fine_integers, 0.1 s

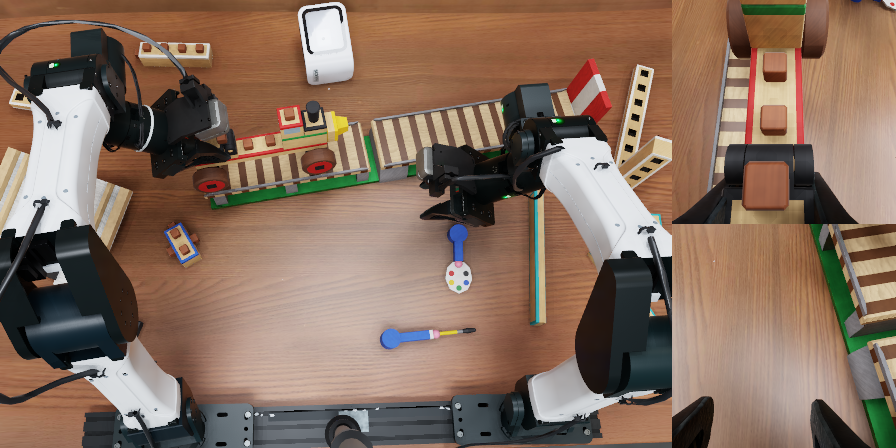R 307 -118 138, 2 68 -73, 100 -6 -3, 44. L 377 181 192, 11 -70 -70, -99 -16 1, 31. Camera 22 33 910, 31 -2 -95, -3 -100 1
30695,-11823,13847,-18456,-17153,-6974,4359,37732,18064,19197,19142,-16244,7901,3098

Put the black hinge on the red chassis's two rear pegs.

30712,-11832,13889,-18474,-17145,-6953,4378,40603,19124,18630,19002,-16556,8045,0
